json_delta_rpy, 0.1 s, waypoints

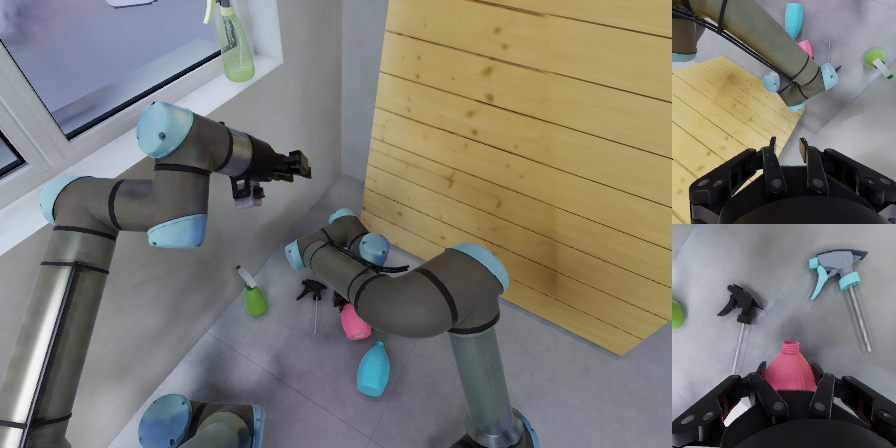R 428 -37 56, -5 14 -99, 39 -91 -15, 73. L 430 94 583, 59 -40 -70, 5 89 -46, 41. Camera -114 -92 1083, 64 12 -76, 18 -98 0

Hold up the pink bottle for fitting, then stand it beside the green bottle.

{"right": {"position": {"x": 1.4, "y": -2.0, "z": 1.6}, "rotation": {"roll": 1.6, "pitch": -0.8, "yaw": 0.0}, "grip": 0.38}, "left": {"position": {"x": -0.2, "y": -0.2, "z": 0.5}, "rotation": {"roll": -0.1, "pitch": 0.1, "yaw": 0.2}}}
